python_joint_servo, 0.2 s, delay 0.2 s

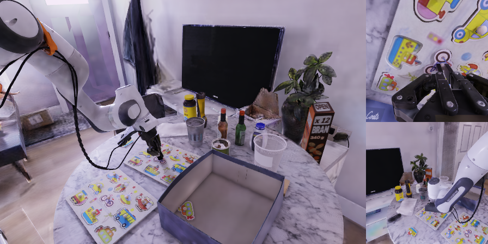R joints 44 52 -27 -104 6 156 77, 630 158 25, 16 -25 -96, 83 56 -1, 12. Camera 147 -421 599, 66 58 -48, 64 -77 -6
arm.servo_j([0.761, 0.911, -0.464, -1.815, 0.106, 2.718, 1.341])
arm.gripper.move(0.012)

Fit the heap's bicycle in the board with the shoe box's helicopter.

arm.servo_j([0.752, 0.914, -0.455, -1.815, 0.106, 2.729, 1.341])
arm.gripper.move(0.000)
